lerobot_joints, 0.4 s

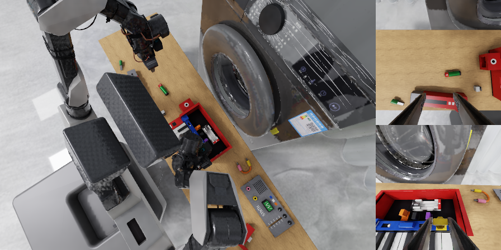R joints 55 115 -39 -36 -46 32, 294 -81 431, 64 1 -77, 1 -100 -1, 20. L joints -2 92 -58 32 0 2, 284 325 490, 1 0 -100, -6 -100 0, 40. Camera 186 -105 1167, 13 19 -97, 83 -56 0
{"right_j1.pos": 55.3, "right_j2.pos": 115.4, "right_j3.pos": -39.4, "right_j4.pos": -36.0, "right_j5.pos": -46.2, "right_j6.pos": 31.7, "right_grip.pos": 23, "left_j1.pos": -1.9, "left_j2.pos": 91.8, "left_j3.pos": -57.6, "left_j4.pos": 32.3, "left_j5.pos": -0.2, "left_j6.pos": 2.4, "left_grip.pos": 45}

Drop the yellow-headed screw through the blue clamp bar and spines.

{"right_j1.pos": 54.1, "right_j2.pos": 117.7, "right_j3.pos": -38.6, "right_j4.pos": -39.2, "right_j5.pos": -45.0, "right_j6.pos": 30.4, "right_grip.pos": 8, "left_j1.pos": -1.9, "left_j2.pos": 91.8, "left_j3.pos": -57.6, "left_j4.pos": 32.3, "left_j5.pos": -0.2, "left_j6.pos": 2.4, "left_grip.pos": 46}
